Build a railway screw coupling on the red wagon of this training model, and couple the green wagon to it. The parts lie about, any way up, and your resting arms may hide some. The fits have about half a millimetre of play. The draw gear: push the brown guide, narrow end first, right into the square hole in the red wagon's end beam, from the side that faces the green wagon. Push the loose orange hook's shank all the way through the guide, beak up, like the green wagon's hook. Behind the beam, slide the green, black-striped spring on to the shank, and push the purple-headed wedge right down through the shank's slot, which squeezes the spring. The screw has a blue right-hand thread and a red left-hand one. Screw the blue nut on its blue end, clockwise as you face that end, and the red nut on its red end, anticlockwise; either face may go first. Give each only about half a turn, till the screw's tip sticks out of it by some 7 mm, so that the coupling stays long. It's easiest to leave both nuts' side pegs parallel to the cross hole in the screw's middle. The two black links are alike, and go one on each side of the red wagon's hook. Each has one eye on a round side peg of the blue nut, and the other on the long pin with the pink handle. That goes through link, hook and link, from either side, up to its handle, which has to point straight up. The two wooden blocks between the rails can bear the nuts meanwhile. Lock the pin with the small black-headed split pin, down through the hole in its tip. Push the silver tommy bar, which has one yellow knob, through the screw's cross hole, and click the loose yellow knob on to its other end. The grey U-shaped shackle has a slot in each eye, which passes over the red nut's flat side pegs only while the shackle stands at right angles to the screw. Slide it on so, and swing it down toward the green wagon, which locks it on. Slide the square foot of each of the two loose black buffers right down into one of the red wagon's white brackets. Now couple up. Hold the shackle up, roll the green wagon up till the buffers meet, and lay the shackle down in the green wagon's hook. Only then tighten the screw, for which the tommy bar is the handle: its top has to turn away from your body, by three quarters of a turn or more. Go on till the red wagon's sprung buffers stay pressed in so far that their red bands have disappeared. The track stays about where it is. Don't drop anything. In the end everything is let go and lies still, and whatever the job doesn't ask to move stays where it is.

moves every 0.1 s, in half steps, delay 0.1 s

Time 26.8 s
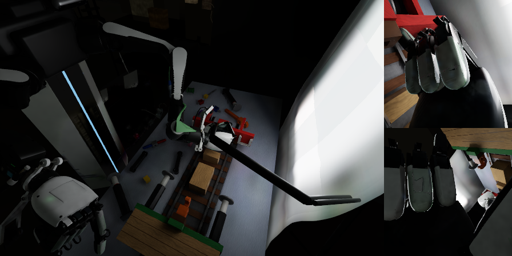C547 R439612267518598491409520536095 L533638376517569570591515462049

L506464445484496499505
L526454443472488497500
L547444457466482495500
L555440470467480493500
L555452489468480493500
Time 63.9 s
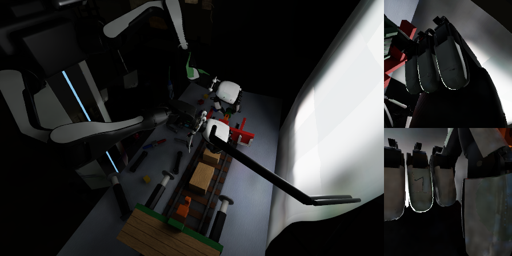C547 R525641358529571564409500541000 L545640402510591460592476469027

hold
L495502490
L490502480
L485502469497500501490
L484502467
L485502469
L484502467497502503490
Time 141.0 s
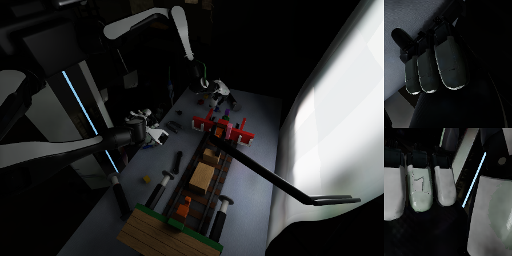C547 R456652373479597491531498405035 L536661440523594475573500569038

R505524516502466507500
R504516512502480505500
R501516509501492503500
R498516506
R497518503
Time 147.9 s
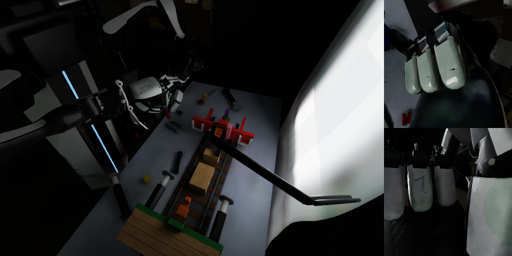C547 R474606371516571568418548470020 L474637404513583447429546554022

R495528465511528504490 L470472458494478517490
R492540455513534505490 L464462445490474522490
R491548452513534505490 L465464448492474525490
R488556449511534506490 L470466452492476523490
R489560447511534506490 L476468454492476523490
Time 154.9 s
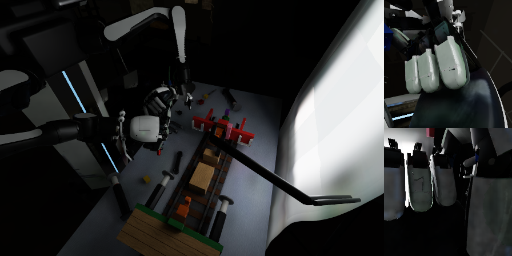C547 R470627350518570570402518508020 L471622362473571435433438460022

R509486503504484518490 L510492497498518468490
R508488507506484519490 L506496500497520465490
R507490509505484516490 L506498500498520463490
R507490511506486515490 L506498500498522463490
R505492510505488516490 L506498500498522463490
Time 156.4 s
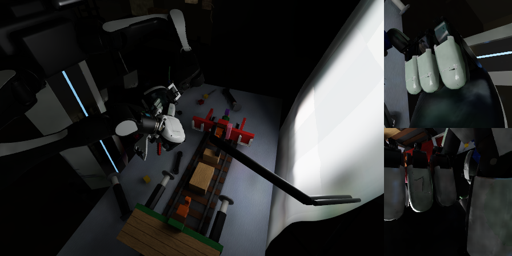C547 R471626350454561565411463472020 L471621361504580440401513510022

R503498510501482528490 L503500499498520468490
R504500508500484530490 L503500499498520468490
R502500507500482530490 L503500497499520466490
R499500508500482530490 L501500498499520466490
R497500509500482532490 L501500498499522466490
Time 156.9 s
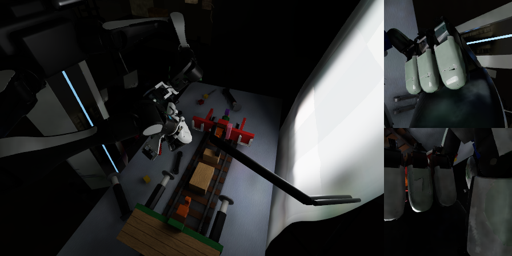C547 R472626350433548557427445460020 L471621360515577438412540527022

R499500508500482532490 L500500500501522466490
R499500508500488519490 L503500499501512479490
R497500508501494509490 L503500499499504491490
R495500507
R496500505
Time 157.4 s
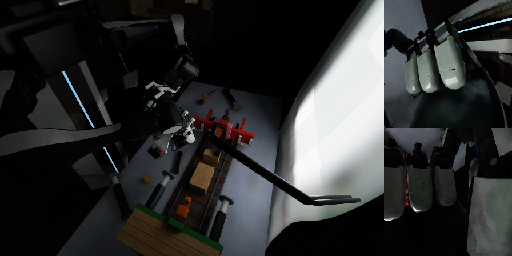C547 R472626350424539551437436455020 L471621361520575437422551535022

R496500505
R496498505
R496498505
R499500504
hold
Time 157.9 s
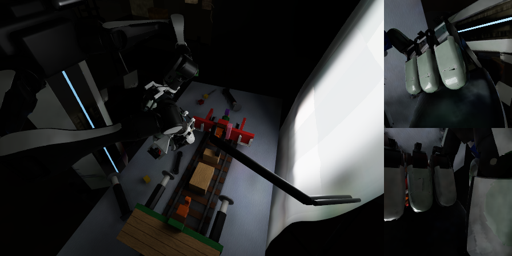C547 R472627350423539551438436455020 L471621361520575437422551536022

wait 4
L500498500
L498498499501502498490
L498498499500502500519
L498500499500502500519
L500500500500500500515
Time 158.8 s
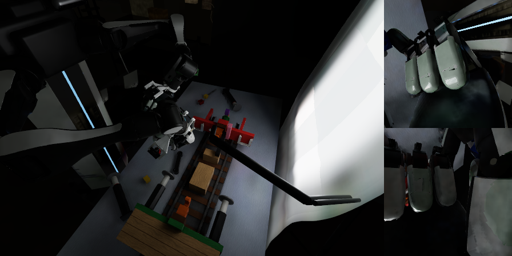C547 R472627351423538551438436454020 L471621361520574436423552536025

L499502502502500501509
L499502504502500501507
L499502504502500501505
L499502504502500501505
L497502503
L497502503
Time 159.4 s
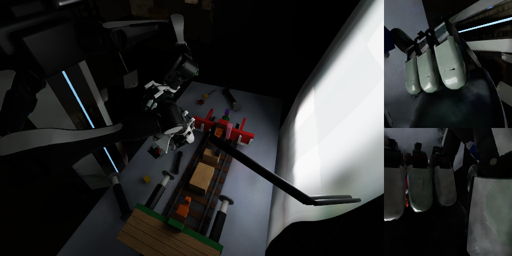C547 R472627351422538550439436454020 L471620360521574436423553535032

L497502503
L498494512
L498488523
L501480534
L500476542
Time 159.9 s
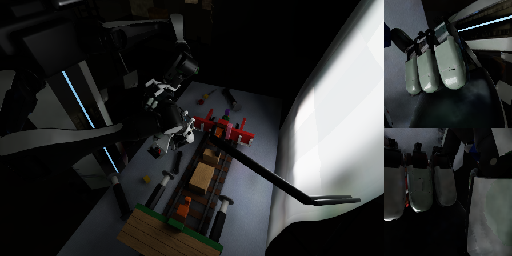C547 R472627351422538550439436454020 L471619364521574436423553535032

L498482529
L499492515
L497498503
hold
hold
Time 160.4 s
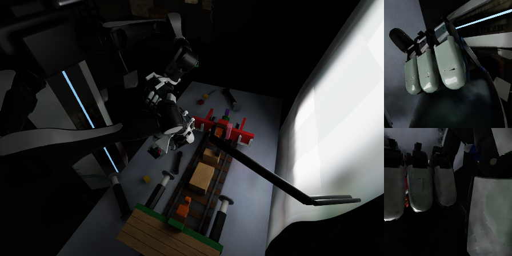C547 R472627351422538550439436454020 L471617367522574436423553535032

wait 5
L509516524506502496510
L515532548511502491510
L519542562514500490508
L522538565513498492506
L528536565513498492505
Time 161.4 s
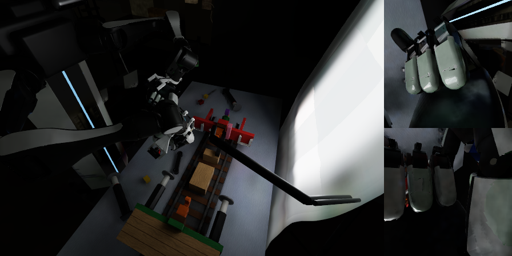C547 R472627351422538550439436454020 L474623377525577441426554540037

L529536563513498492505
L530534565513498494500
L530534565513500494500
L533532564513498494500
L535530565513498494500
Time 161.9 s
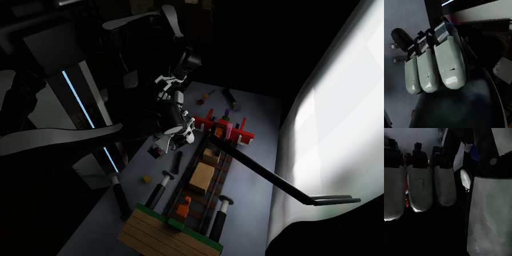C547 R472627351422538550439436454020 L480631391528581448430554546038

L534530567511500493500
L532530566511500491500
L534528567513498492500
L534526567513498494500
L534524567513500494500
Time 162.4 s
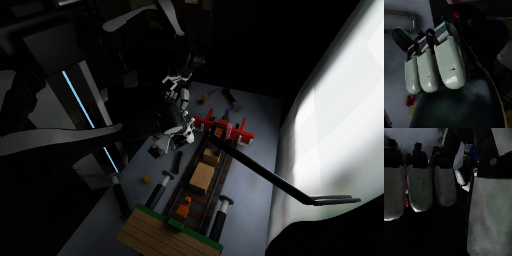C547 R472627351422538550439436454020 L486637405531583454434554552038

L535524569513500492500
L535524569513500492500
L534522567513500492500
L536520567513502492500
L537518570515504493500
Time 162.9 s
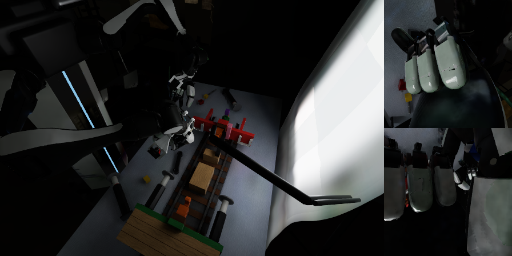C547 R472627351422538550439436454020 L493643420535585461438552559038

L537518570515502493500
L538516566515504494500
L538516568515504494500
L537516564515504493500
L538516562517506493500
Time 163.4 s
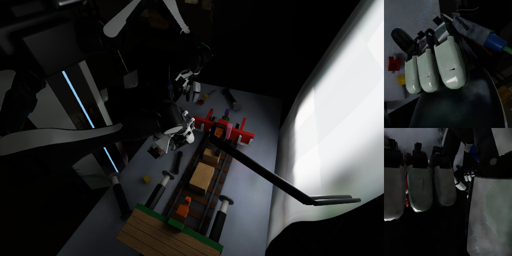C547 R472627351422538550439436454020 L501647436538588470443548567038

L540514562518506496500
L542514561518506496500
L545514560520506496500
L547516559522506497500
L545516554522506497500
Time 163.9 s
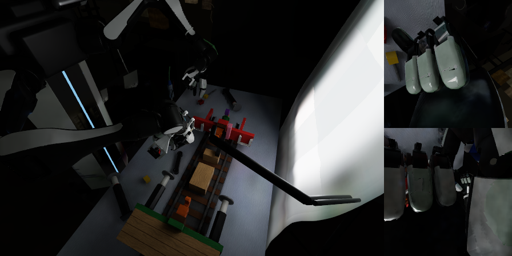C547 R472627351422538550439436454020 L512650452540590483449537578038

L545528537525502502500
L544538519523498506500
L539542505519496507500
L526532498511498504500
L514530496517506506500
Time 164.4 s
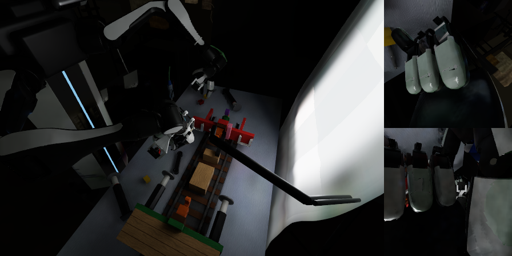C547 R472627351422538550439436454020 L521656459538592498448523582038

L509530499521510505500
L506528494520510505500
L496524488509508505500
L489518490505506504500
L487512495
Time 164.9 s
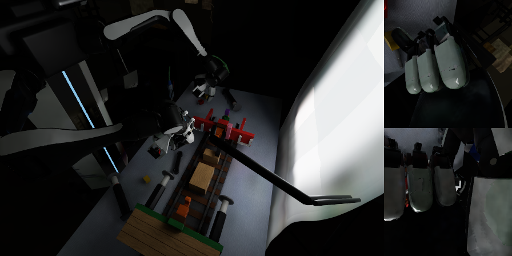C547 R472627351422538550439436454020 L522662458535593507453511588038

L487510500503504503500
L485510499
L488510498504504501500
L491508497
L494504498
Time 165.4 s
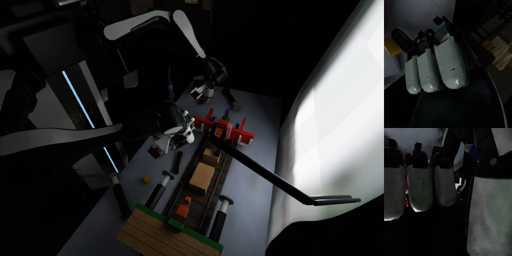C547 R472627351422538550439436454020 L519663458534593509455508589038

hold
hold
hold
L495508496
L490512492
L487514489
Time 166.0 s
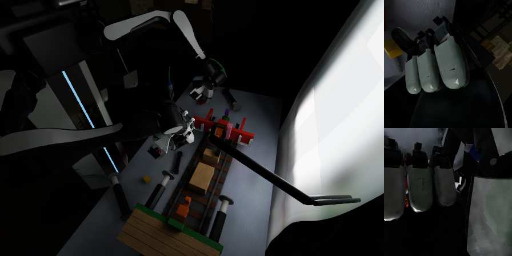C547 R472627351422538550439436454020 L519664458535593510455507589038

L487514489500504500500
L491508495
L489508494
L491508495
L488508492
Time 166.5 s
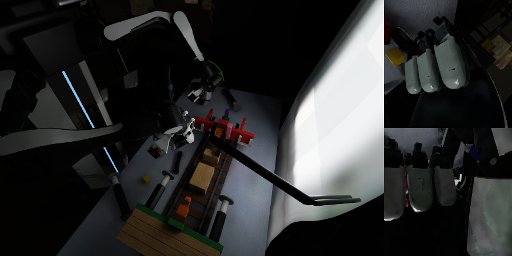C547 R472627351422538550439436454020 L517666457535593510456507590038

L490508492
L491508495497500503460
L491508495497500503460
L494506494497500501477
L498504495499500502482
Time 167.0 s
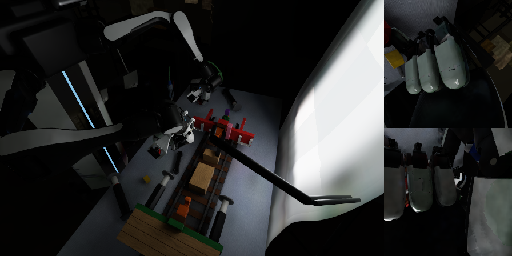C547 R472627351422538550439436454020 L516667457535593510456507589022

L498504495499500502482
L498504495497500501482
L498504495
L498504495
L498504495
L498502495
L498502495
L497502497
L497502497
L499502497
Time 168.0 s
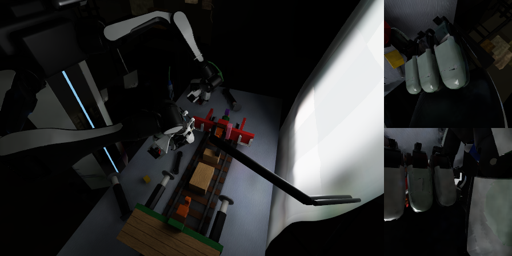C547 R472627351422538550439436454020 L516667457535593510456507589022

L499502497
L499502497
hold
L499502497
L499502497
R497490528514506503490 L499502497
R491482556525514507490
R491488544520510505490
R491488539520510505490
R491480552525514508490
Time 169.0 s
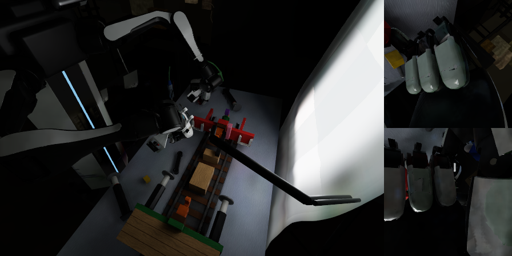C547 R471624359425529559437440450020 L516667457535593510456507589022

R492472559530518510490
R492470559530518510490
R494468553530518512490
R496466547529518514490
R500464544528520516490
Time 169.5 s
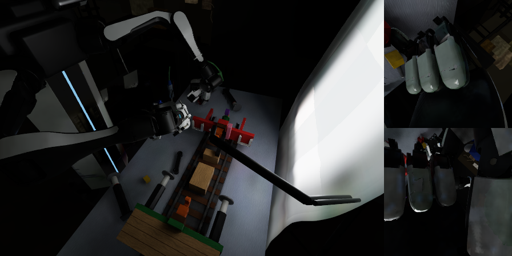C547 R469615375435502576435448445020 L516667457535593510456507589022

R502464543526520515490
R504464537526520515490
R505462534526520517490
R507462528525520519490
R510462525525520519490
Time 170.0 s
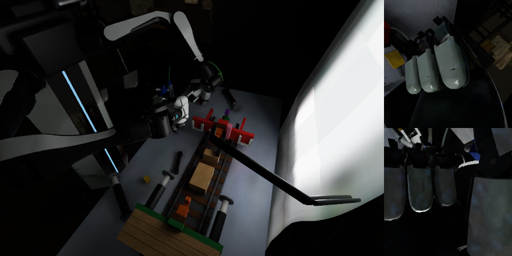C547 R471606383448477583433452444020 L516667457535593510456507589022

R514464522525522519490
R515466518523522520490
R517468512523522520490
R518468510523522520490
R521470507522522522490
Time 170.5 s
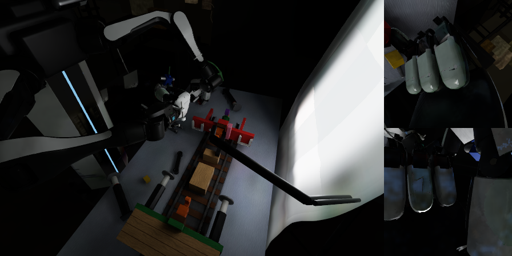C547 R475595389473450582430451447020 L516667457535593510456507589022

R520474505520520522490
R523476500519520524490
R524480498519520524490
R525482494519522524490
R526486492519522526490
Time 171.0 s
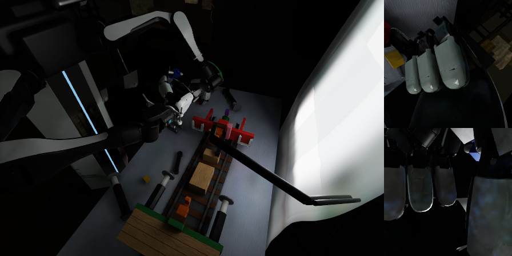C547 R482588389499432574431447450020 L516667457535593510456507589022

R527490490518520527490 L501472503501502498490
R525494488517520525490 L506444508499504497490
R526498486515520524490 L517434529493514489490
R527502484516520527490 L533432562493520478490
R526504481514520526490 L535430565491522476490
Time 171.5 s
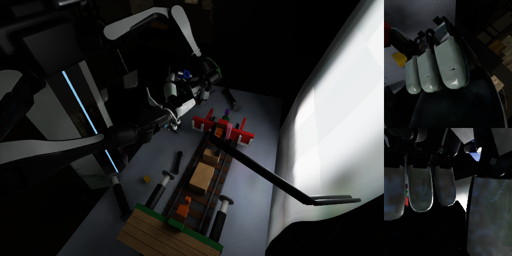C547 R489585386525425561435440453020 L515662453536593497464517592022

R524508481514520528490 L527428550491524476490
R522512480514520528490 L518426527489524477490
R522516480514520528490 L513426513487524476490
R520522477512520527490 L508424501487524476490
R519524477512520527490 L503424491487524476490
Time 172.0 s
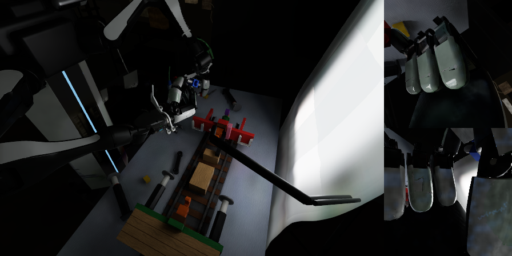C547 R496587381553427544443431455020 L518650455547584473489535593022

R515526475510518527490 L496428480489522477490
R512528477508518526490 L494432475488520479490
R507522486504512518490 L496448486493512485490
R505522487505510516490 L496452486495510484490
R506524483508510520490 L495450477495512484490
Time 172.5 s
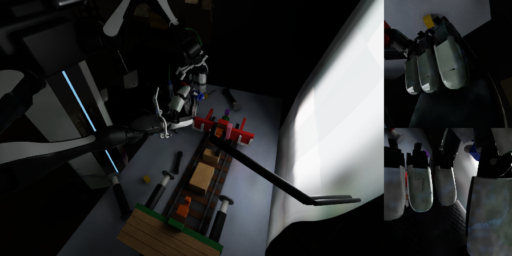C547 R500593376573437528451424457020 L515638444549572451513549586022

R503524484506510519490 L493454477493510485490
R503526484504512518490 L491458471493510485490
R501528484504512518490 L490458469493512483490
R499528485504510518490 L490460467491510482490
R498530482505510521490 L489464464491510484490
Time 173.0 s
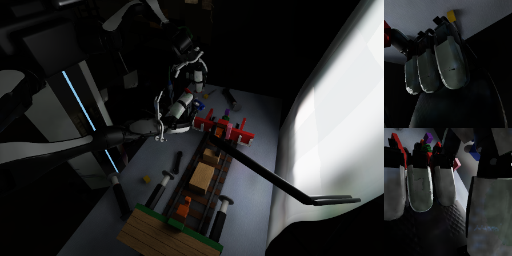C547 R502599372585449516460419457020 L511629430547561436532555577022

R498530482504512518490 L488466462493510485490
R497530484504512518490 L489468458493510485490
R496520494501506511490 L496480482497504490490
R494522494502506511490 L496482482497504490490
R491526489503508516490 L494478468494506487490
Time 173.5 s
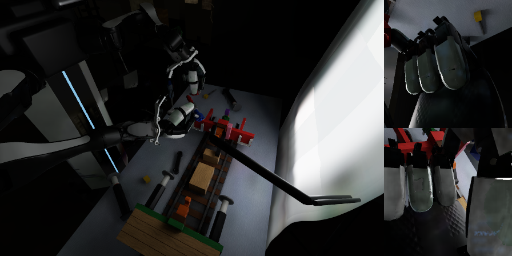C547 R502606368593463505469415457020 L507622417542551425546559566022

R491534484504510520490 L490474454491510484490
R489536483504510520490 L488478449491512484490
R487536483504510520490 L488480449491514484490
R486536485504510520490 L487482451493514485490
R484536484501512522490 L490486450493512485490
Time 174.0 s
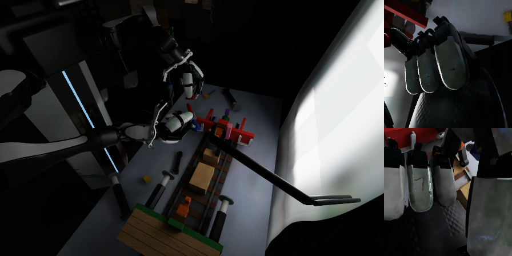C547 R500615363598482494481413455020 L501617400534536413562561550022

R482538485501512522490 L490490448491514484490
R479536486502510520490 L490492450493514485490
R479536488502508520490 L490496456493514485490
R479532488502508518490 L494498462493512485490
R482526490501506515490 L498502470496510488490
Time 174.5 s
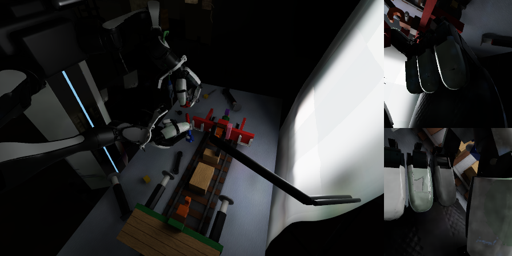C547 R496624359599501484493411455020 L495615385524523406573560533022

R486522493501504511490 L503502478498506489490
R489514494500504506490 L510500489498502489490
R494506498 L515502494501498492490
L518504498503496492490
L522502497501496492490
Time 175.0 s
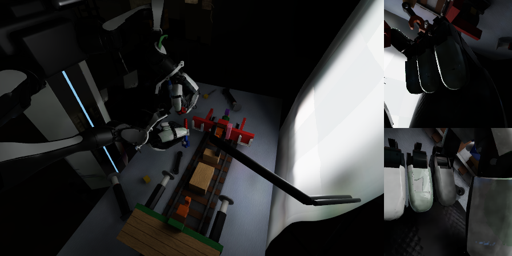C547 R494627358598507480497411454020 L492616378517519403577559526022

L523502500501496492490
L525502500501494490490
L525502500503494491490
L523502502503496492490
L525498507501494492490
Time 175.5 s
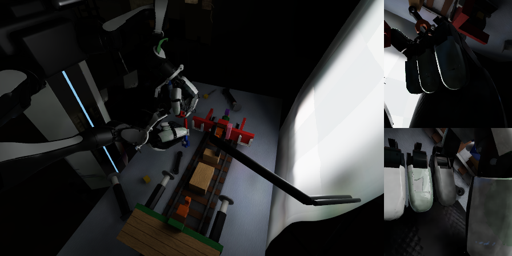C547 R494627358598507480497411454020 L492618375516518403578558524022

L528496512503492492490
L527494514503492492490
L527494514501492492490
L526494515501492492490
L526494515503492492490
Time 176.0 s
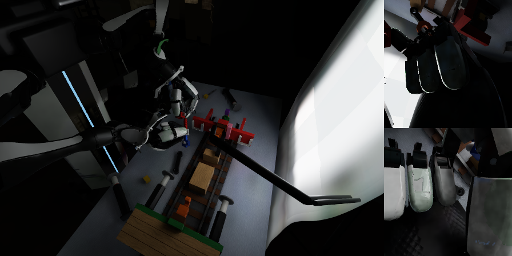C547 R494627358598507481497411454020 L492618375516518403578558523022

L521496512502494494490
L513496506
L505498504
hold
hold
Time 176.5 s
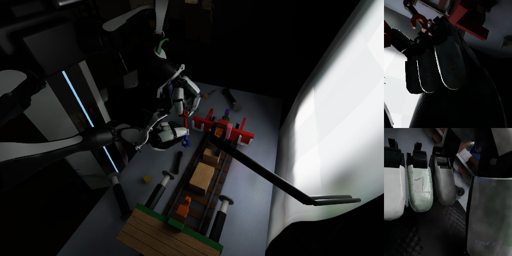C547 R494627358598507481497411454020 L495618376519519404579556526022

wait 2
L504502495499502496490
L508504490498502493490
L503506491
L499506489499504496490
L502506488499504496490
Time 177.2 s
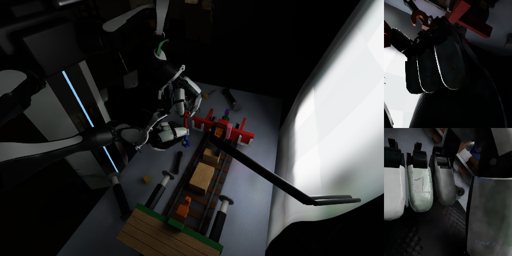C547 R494627358598507481497411454020 L496618375520517403581553526022

L501508490499504496490
L501506490
L499504496
hold
hold
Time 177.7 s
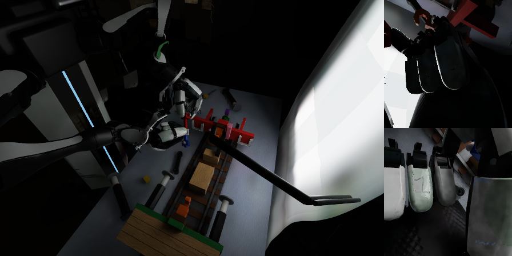C547 R494627358598507481497411454020 L497618374519515403583551524022

hold
L496502494503508491490
L493504489504516482490
L491506490503518480490
L491506495503516480490
L496506501502514477490
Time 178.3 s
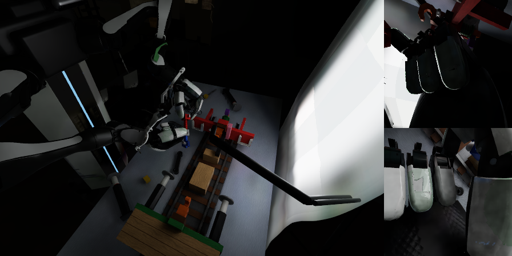C547 R494627358598507480497411454020 L497619372512515402590539517022

L497508501502514477490
L500508500504514476490
L501506498503514478490
L499502497502514477490
L498502499502514477490
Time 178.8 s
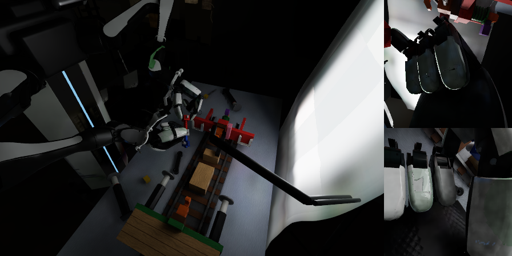C547 R494627358598507480497411454020 L497619372503514401598520505022

L494504498502514477490
L494506500502512477490
L496506499502514477490
L498508499502514477490
L501506498502514477490
